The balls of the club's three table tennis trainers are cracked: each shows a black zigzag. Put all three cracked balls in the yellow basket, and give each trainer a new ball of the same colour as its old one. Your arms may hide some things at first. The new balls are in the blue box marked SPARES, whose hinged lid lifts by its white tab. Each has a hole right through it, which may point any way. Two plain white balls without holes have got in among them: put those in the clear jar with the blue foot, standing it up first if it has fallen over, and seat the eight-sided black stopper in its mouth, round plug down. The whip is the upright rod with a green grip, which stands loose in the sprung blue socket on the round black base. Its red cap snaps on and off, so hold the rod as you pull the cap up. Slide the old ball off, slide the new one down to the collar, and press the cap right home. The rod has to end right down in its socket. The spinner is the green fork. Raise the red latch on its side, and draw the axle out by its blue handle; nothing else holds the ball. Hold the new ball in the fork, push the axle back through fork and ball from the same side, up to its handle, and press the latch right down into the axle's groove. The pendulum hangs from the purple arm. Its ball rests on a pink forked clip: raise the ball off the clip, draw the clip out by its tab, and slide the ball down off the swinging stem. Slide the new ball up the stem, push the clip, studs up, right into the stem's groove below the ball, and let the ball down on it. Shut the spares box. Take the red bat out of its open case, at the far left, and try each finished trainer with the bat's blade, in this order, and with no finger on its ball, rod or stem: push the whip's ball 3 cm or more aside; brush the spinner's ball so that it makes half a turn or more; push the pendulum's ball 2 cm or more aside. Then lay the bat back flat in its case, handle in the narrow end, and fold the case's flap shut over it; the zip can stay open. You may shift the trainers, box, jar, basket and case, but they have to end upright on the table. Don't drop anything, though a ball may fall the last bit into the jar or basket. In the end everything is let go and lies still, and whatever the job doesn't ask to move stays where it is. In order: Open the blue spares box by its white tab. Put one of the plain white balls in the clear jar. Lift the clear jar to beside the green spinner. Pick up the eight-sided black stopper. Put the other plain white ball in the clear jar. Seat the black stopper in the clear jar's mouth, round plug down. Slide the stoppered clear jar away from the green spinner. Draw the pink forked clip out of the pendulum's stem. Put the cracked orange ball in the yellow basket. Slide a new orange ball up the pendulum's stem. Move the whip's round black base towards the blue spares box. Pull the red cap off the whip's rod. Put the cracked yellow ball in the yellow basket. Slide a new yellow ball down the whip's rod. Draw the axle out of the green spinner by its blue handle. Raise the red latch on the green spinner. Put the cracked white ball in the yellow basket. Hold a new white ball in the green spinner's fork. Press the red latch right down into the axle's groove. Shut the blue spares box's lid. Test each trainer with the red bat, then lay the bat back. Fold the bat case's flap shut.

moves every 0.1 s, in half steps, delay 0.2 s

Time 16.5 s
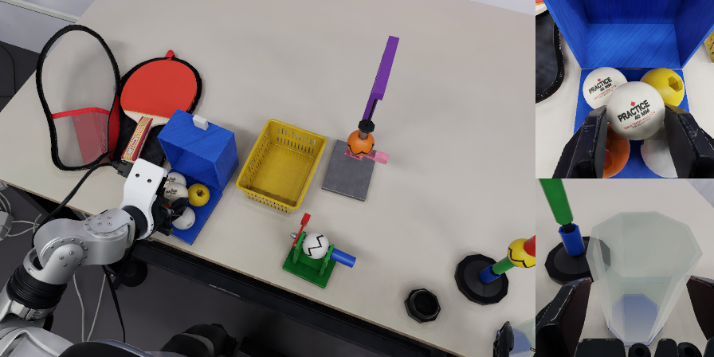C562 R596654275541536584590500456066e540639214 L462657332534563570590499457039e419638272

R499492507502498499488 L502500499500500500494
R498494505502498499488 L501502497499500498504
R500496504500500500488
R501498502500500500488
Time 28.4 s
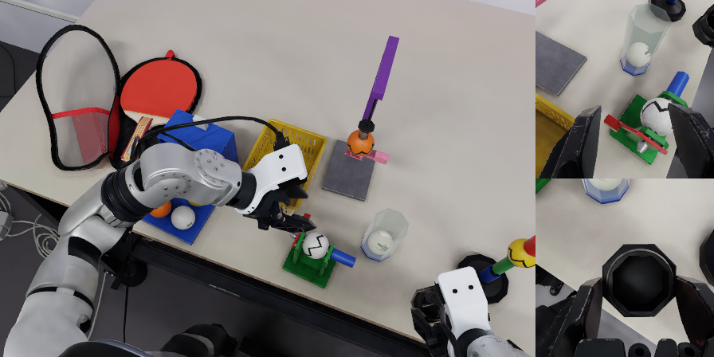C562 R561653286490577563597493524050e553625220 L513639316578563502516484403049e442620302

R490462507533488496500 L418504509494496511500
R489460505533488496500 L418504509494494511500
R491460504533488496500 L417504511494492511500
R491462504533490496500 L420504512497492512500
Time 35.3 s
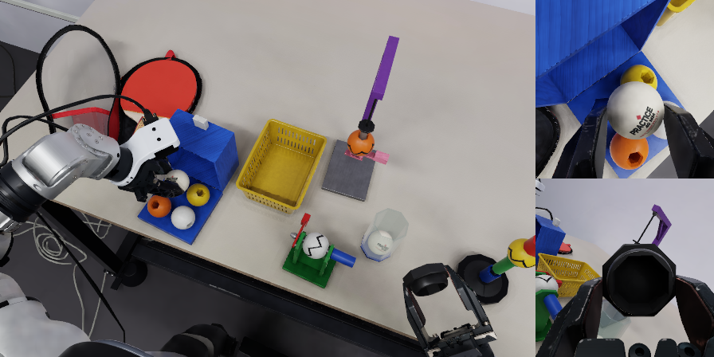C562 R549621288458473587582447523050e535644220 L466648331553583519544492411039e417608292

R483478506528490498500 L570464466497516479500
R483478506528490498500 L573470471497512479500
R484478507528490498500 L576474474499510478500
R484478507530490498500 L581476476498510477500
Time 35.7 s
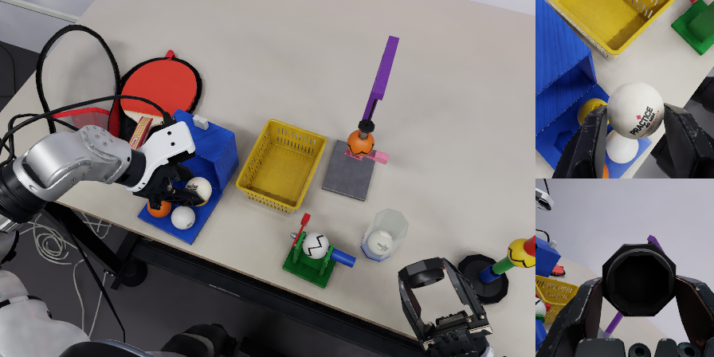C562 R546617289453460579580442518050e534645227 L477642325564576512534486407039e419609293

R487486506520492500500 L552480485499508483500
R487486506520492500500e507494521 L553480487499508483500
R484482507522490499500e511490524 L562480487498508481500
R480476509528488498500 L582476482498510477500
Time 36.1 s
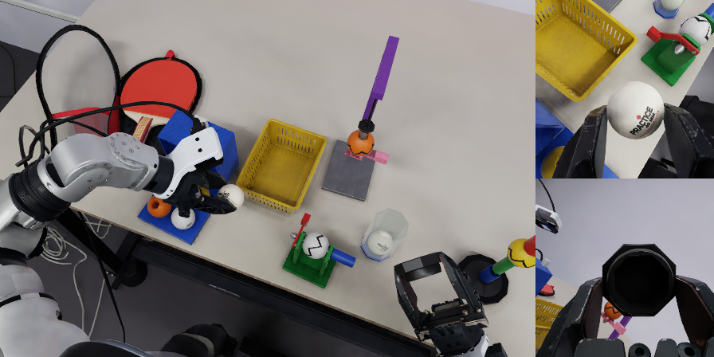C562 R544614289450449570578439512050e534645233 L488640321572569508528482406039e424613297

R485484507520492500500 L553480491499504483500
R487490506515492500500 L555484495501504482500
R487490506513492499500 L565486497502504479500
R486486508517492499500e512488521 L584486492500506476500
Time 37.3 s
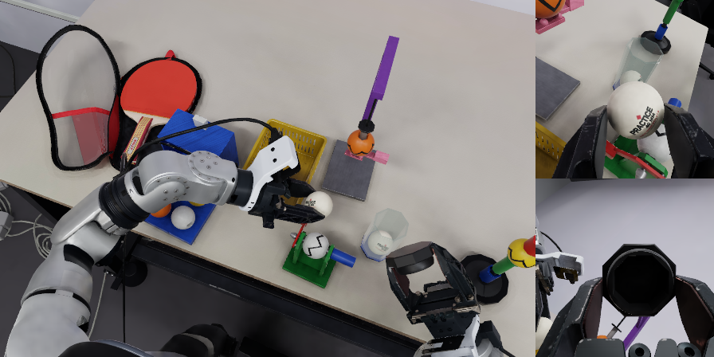C562 R541609290444438555577436505050e536642238 L521636317590544501513475404039e442624300

L526494499503502492500
L522494499501502493500
L521494497501502493500
L521492497501504493500
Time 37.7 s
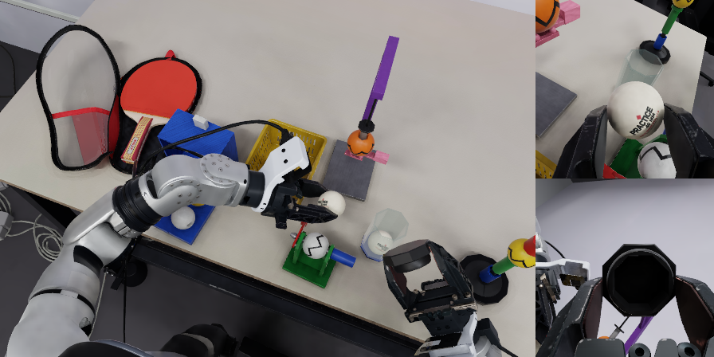C562 R540609291444438554577436506050e538641238 L526637318592540501512474404039e445625300

L521492497503504492500
L519494498502504495500
L512490497502502495500
Re510494498 L505492498
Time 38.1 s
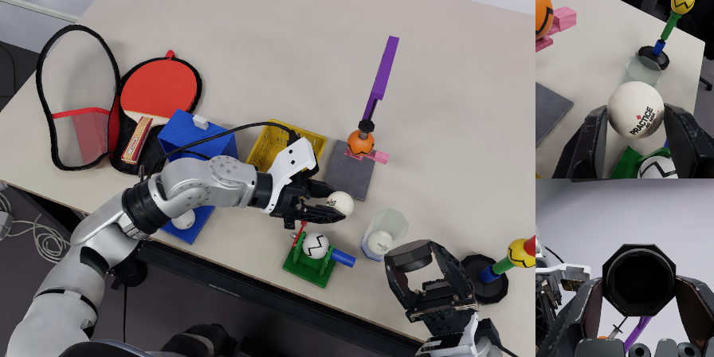C562 R541609291444438555577436506050e538641238 L529637318593536501511474404039e447626300

Re510494498 L504490498
L503490497
L503492497
L505490496
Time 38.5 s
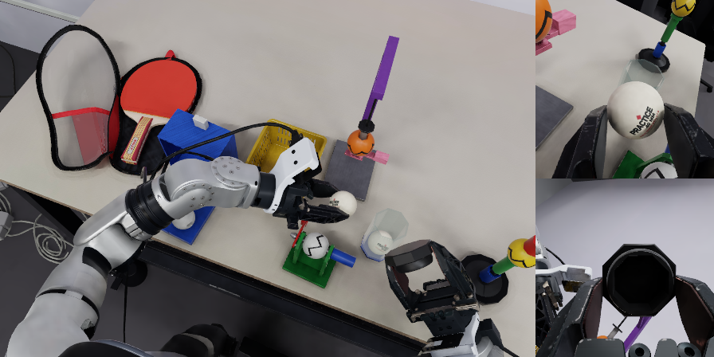C562 R541609291444438555576436506050e539641237 L529637318593536501511474404039e448626300

L503492497
L503494497
L501496497
hold
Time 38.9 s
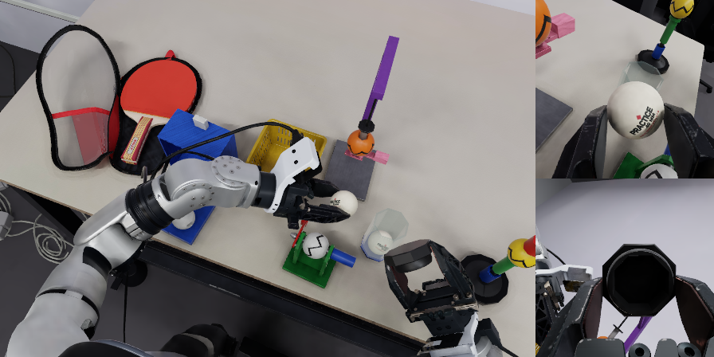C562 R541609291444438555577436506050e539641237 L529636318593536500510474404039e448626300

hold
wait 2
L514502498
L531504495
L548508494
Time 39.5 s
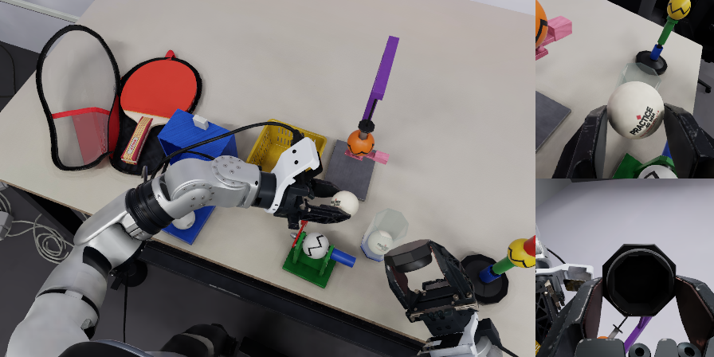C562 R541609291444438555577436506050e539640237 L530635317594535500509474404039e450626300

L555514495
L557514496
L554512497
L534512502
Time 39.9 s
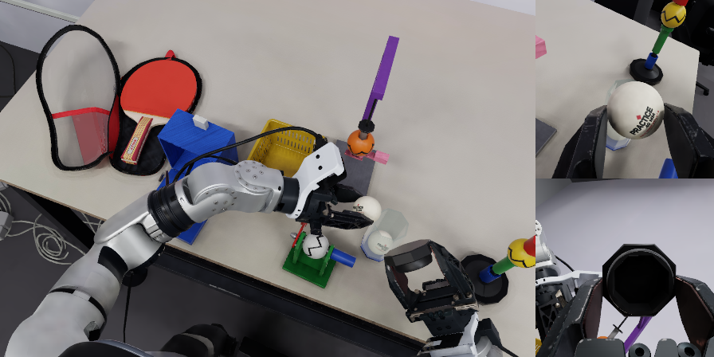C562 R541609291444438555577436506050e539640237 L540635314594534499508474404039e456626299

L528510503
L526510499
L526508499
L519508498
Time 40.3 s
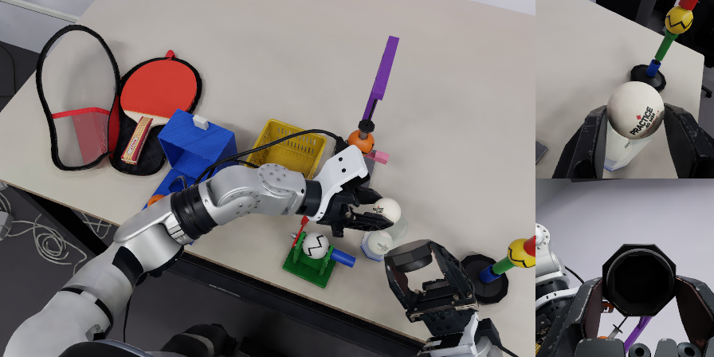C562 R541609291444438555577436506050e539640237 L546636314594534500509474404039e462625299

L512510501
L508514499
L504518498
L502518499
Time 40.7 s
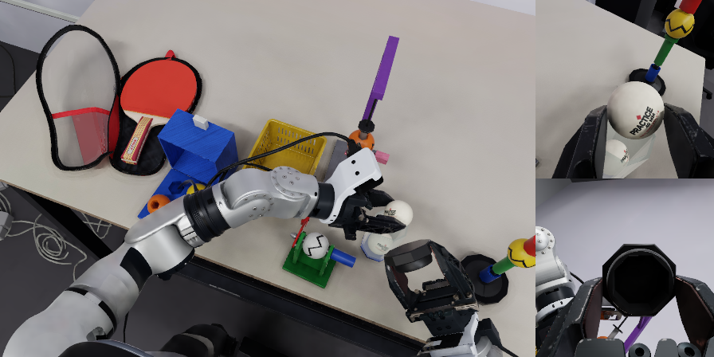C562 R541609291444438555577436506050e539640237 L549637314594535500510474404039e465624298

L499522498
L499524498
L499524498
L501518497501502502514
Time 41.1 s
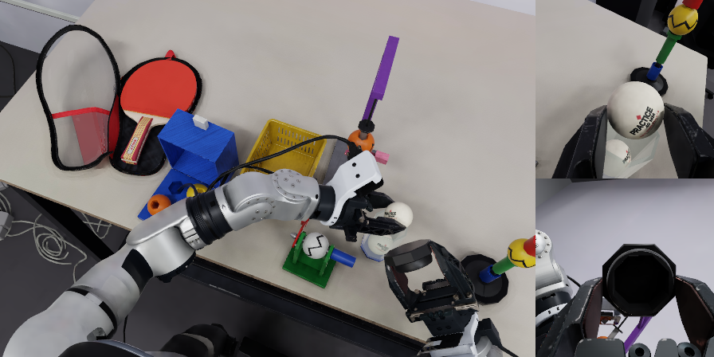C562 R541609291444438555577436506050e539640237 L549639314594534501510474404039e465625297

L501512497501502502510
L501510497499500503506
L501508497
L501508497
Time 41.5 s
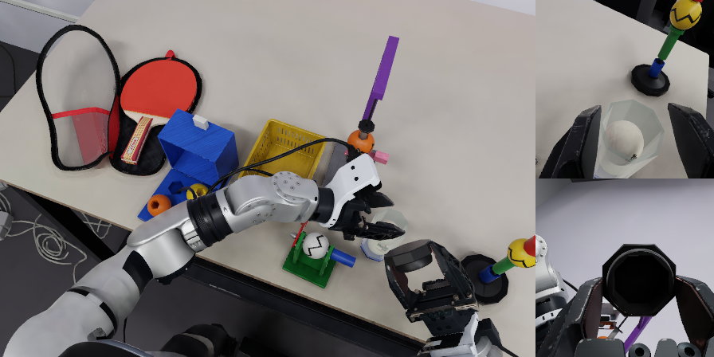C562 R541609291444438555577436506050e539640237 L549640314594534500510475404049e465625297

L499508498
L499506498
L499506498
L499504498
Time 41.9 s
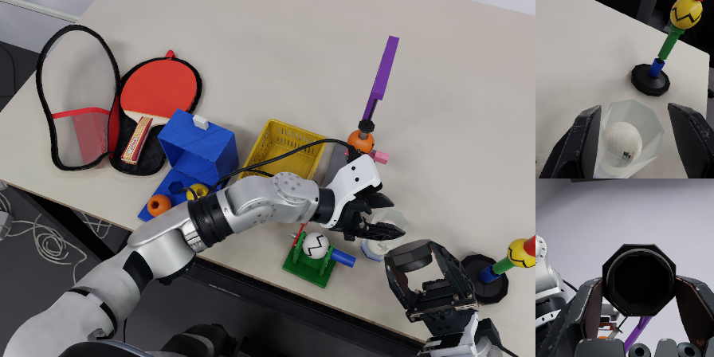C562 R541609291444438555577436506050e539640237 L549640314594535500510475404049e466625297

hold
hold
hold
hold
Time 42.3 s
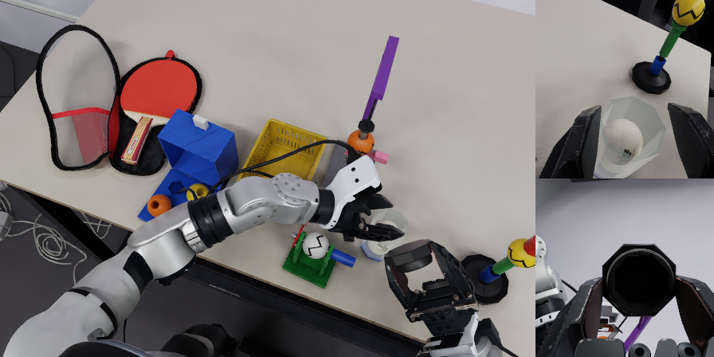C562 R541609291444438555577436506050e539641237 L549641314593535501510474404049e464626297

R492496506 L477488497499502498500
R483490512 L454476497497504497500
R469486519 L434464490490510492519
R461484525 L429456484482516484519
R469490519 L451466485484514485512
R467488519 L452468482481518482500
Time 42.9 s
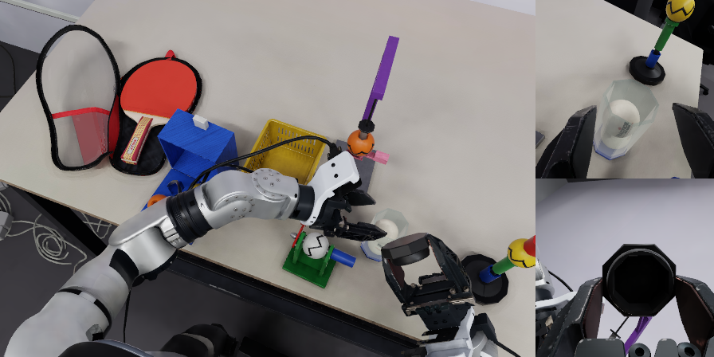C562 R538606293445436555578437505050e539641237 L539638313594533495506469405065e457627298

R464482523 L446468483477522479500
R455478527 L433460484470524477500
R456478529 L438450484468526473500
R461482525 L446432487468526473500
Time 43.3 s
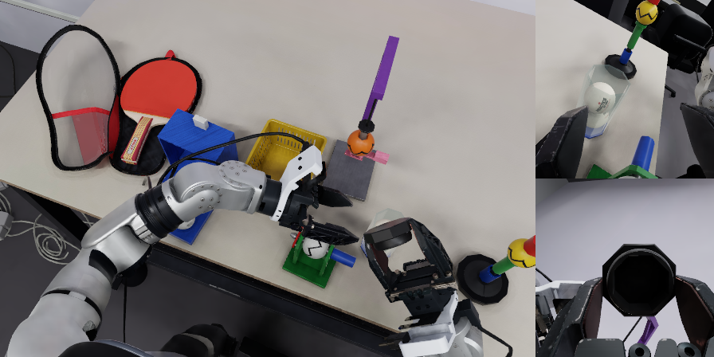C562 R533603297445437555578437505050e537642239 L529634310595523480491457410067e449627299

R467484519 L451422494467526476500
R479490512 L470444501477516484500
R487494506 L470440502477516484500
R492498501 L468434502475518483500
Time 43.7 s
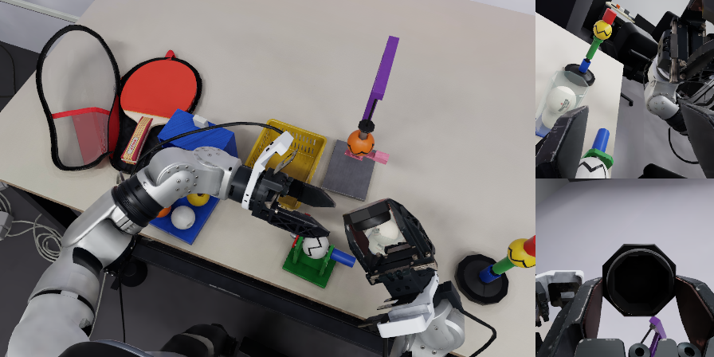C562 R528601300445437555577437505050e536642240 L522624307593505463472444422067e444625300

R494498501 L473442503478514486500
R494498501 L487446500479512488500
R496498500 L497448497479512488500
L501444497479514488500
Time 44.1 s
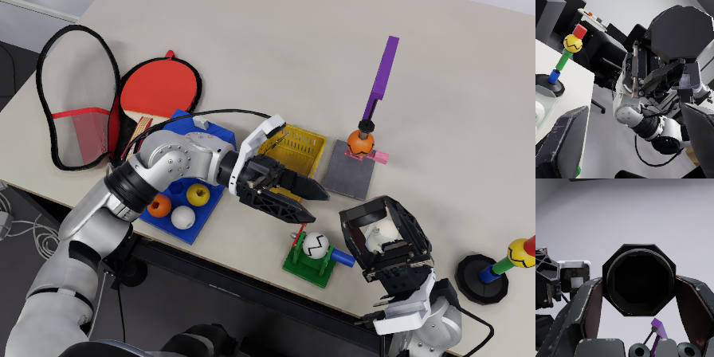C562 R528601300444437555577436505050e535642241 L518616306589494455461437432067e445622302

L500458500484510490500
L503468501488508492500
L506474499490506493500
L508474499491504495500
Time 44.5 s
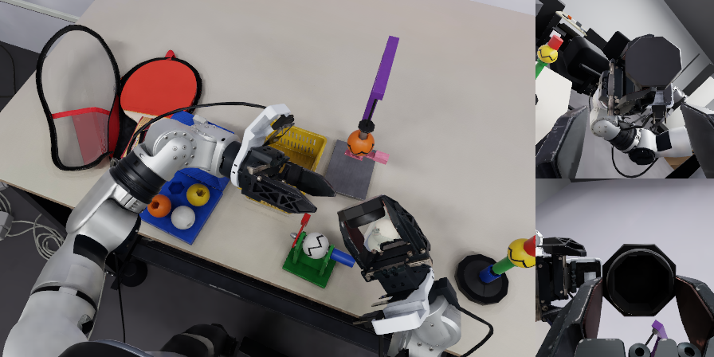C562 R527601300444438555577436505050e535642241 L519608305585485449453434441067e448619303

L508478499491504495500
L508480499491504495500
L509478500493502494500
L506478499494502496500
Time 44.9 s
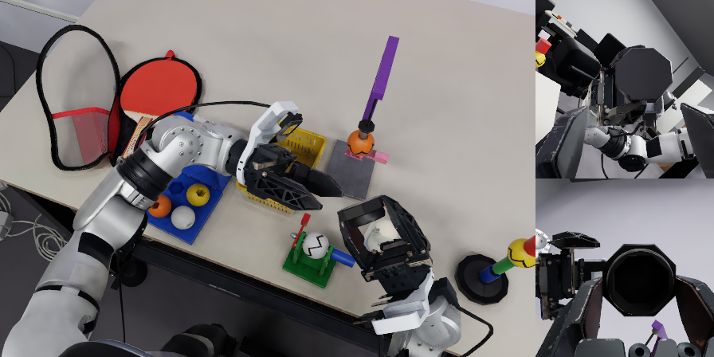C562 R527601300444438555577436505050e535642241 L521606304583481447450432446067e451618303

L503482501
L500488504
L500490504
L500490504
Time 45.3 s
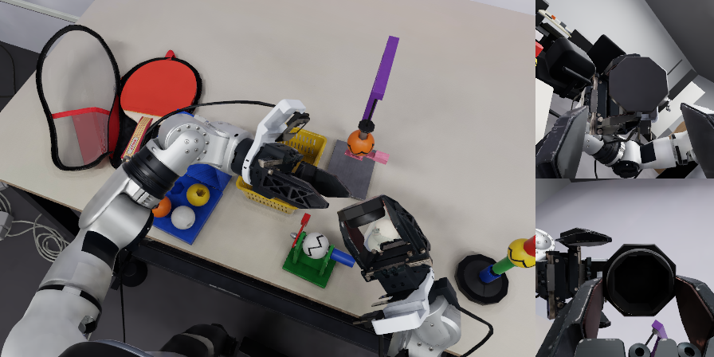C562 R527601300444438555577436505050e535642241 L522604303582480446449431448067e452618303

L499490503
L498492505
L497492503
L499496503
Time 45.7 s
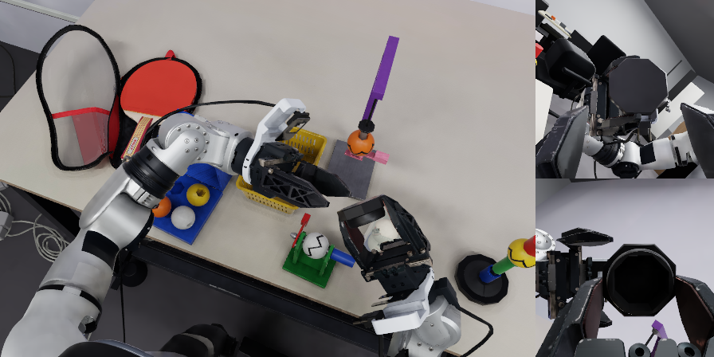C562 R527601300444438555577436505050e535642241 L522603304582479447449431449067e452618303

hold
hold
hold
L508496494500500500495
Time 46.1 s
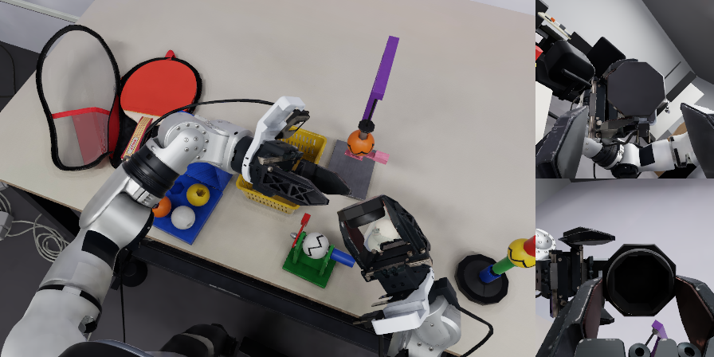C562 R527601300444438555577436505050e535642241 L522603304582478447448431449067e453618303

L518492487500500500495
L525490482
L524490480
L519492485
L516494486
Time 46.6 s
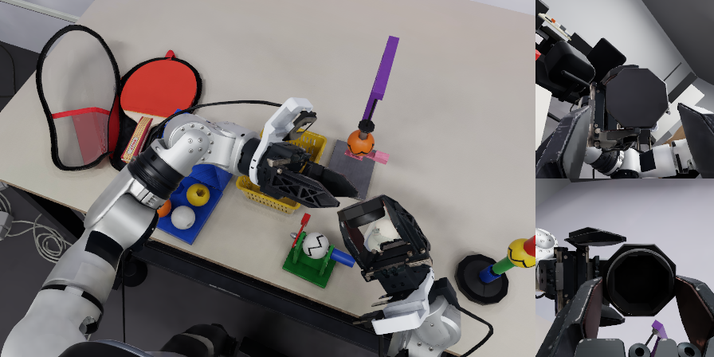C562 R527601300444438555577436505050e535642241 L525602302582478447449431448063e454618303

L510496489
L512496488
L514496487
L515496484
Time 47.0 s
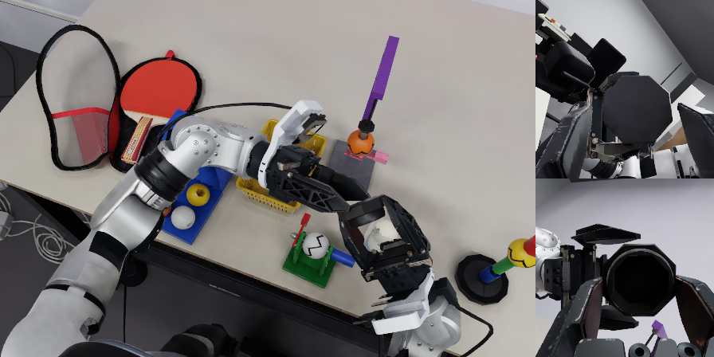C562 R527601300444438555577436505050e535642241 L527601301582478447449431448063e456618303

L510498489
L506498493
L503500497
L503500497502502499460
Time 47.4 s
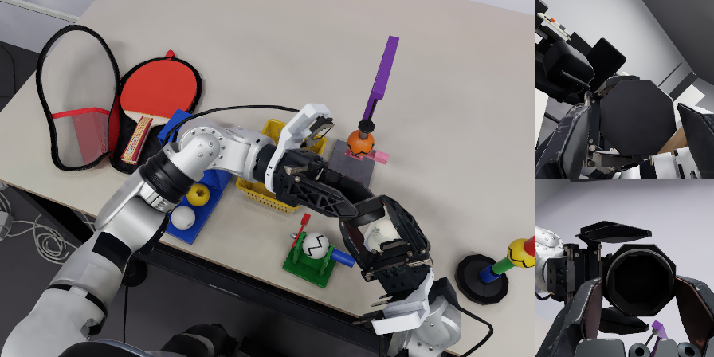C562 R527601300444438555577436505050e535642241 L529600299582478447449431449063e457618303

L503500497502502499460
L503502497503502501460
L501502497503502501460
L501502497501500502460
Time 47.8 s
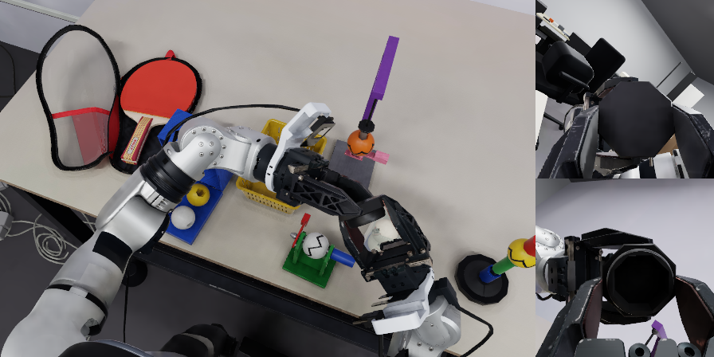C562 R527600300444437554577436505050e535642241 L529600299582478447448432449050e457618303

hold
hold
hold
hold
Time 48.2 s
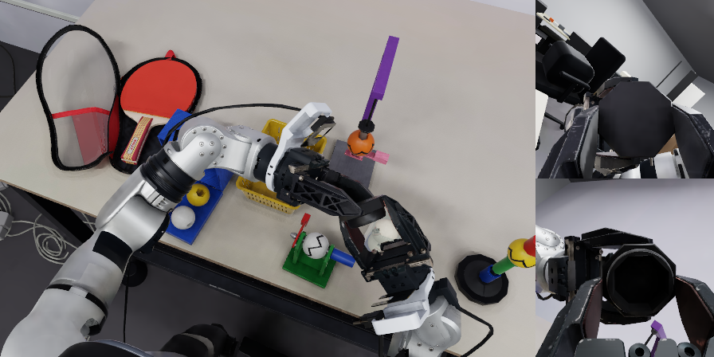C562 R527600300444437555577436505050e535642241 L529600299582479447448432448050e457618303

hold
R498502501500498500517
R498502501500498500517
R500500500500500500512
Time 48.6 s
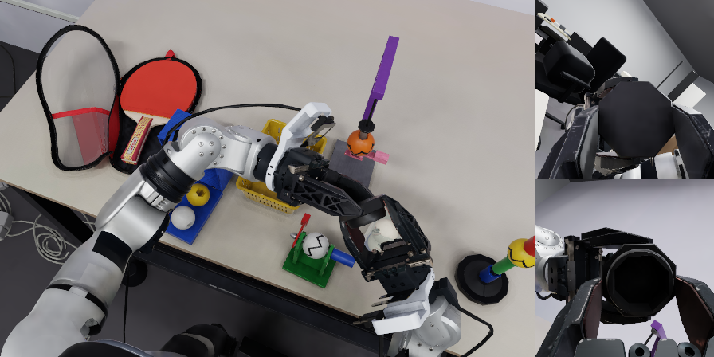C562 R527601300444438555576436506054e535642241 L529600299582480446449432448050e457618303

R504496498
R504496498
R504498498
hold
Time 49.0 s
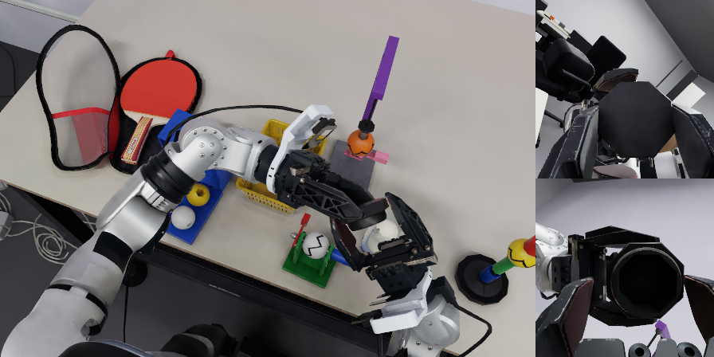C562 R526601301443438554576436507066e535642241 L529600299582479446449431448050e457618303

R515512489 L495500504
R524524480 L494502507
R535542475493502503506 L493508510505498502490
R538550478485502505506 L495516513510496507490
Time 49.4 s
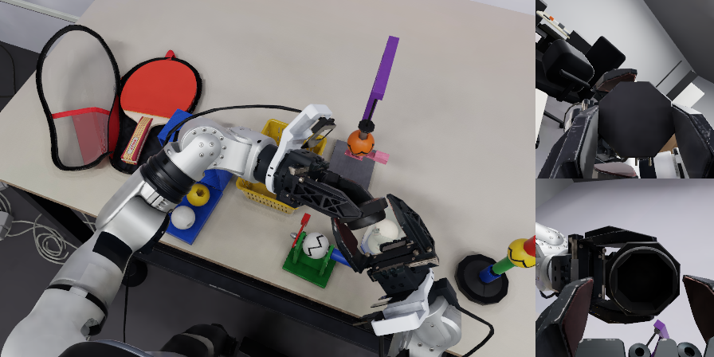C562 R528603299443439554576435506066e536642239 L529600299582479446448432449050e457618303

R536554488470502507500 L501532522521488517490
R530552499462502508500 L506538524528486522490
R527552505458504508500 L510544526535482528490
R523548507458504510500 L512548525537482529490
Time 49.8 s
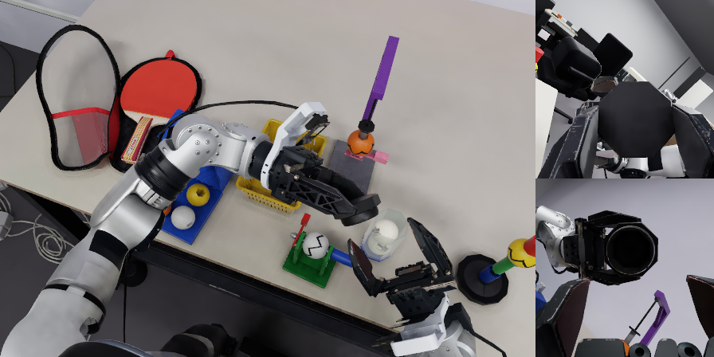C562 R535612296446446565578439514071e538642233 L528604302585488449455433441050e455616304

R526550508457504511500 L510550526537482529490
R524552509456504509500 L510550526537482529490
R526552508456504509500 L511548528537482529490
R525552506457504511500 L509548529538482531490
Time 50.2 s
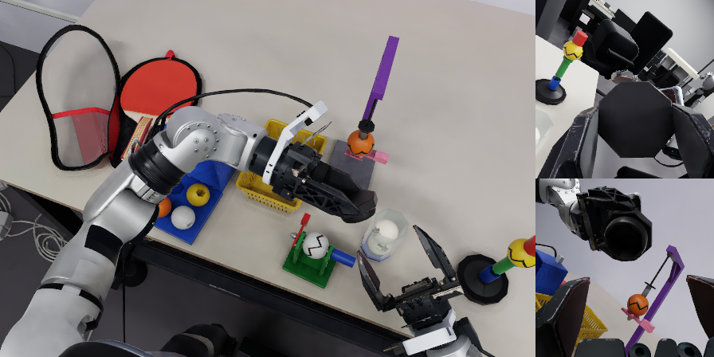C562 R539621298450462578581448526071e540641226 L530612306590512458472441424050e455614304

R527552505457504511500 L510548531538482531490
R527552505455504512500 L508548532538480531490
R528554505455506512500 L509546533537480529490
R528554505455506512500 L507546530537482529490
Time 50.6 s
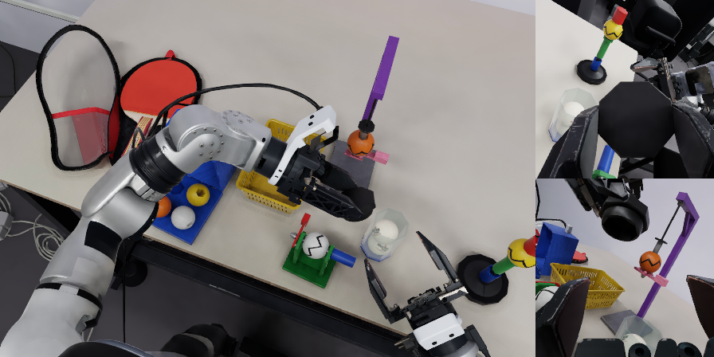C562 R543629299453481587584460537071e543639221 L531620311589536472490456411050e455611305

R528554505457506511500 L508546532537482529490
R528554505456506509500 L508546532537482529490
R528554505456506509500 L509544533537480529490
R528550505458506510500 L506540532537482527490
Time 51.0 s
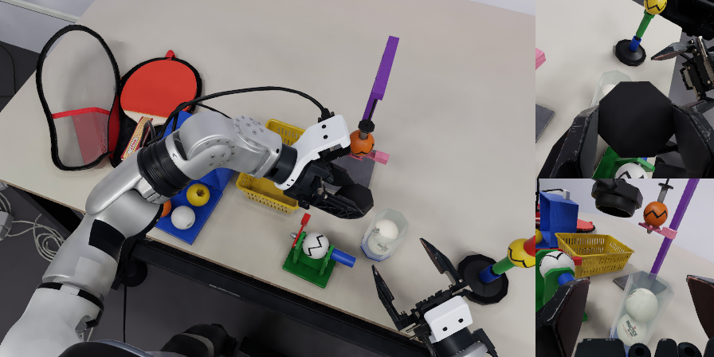C562 R547639300456503590587475543071e546635219 L532628315583554489505474404050e458610305

R522536501471504509500 L503528525527486521490
R520532500473504508500 L501518522520490515490
R519528498476504506500 L500514520517492512490
R520526500476504504500 L501512517516492510490
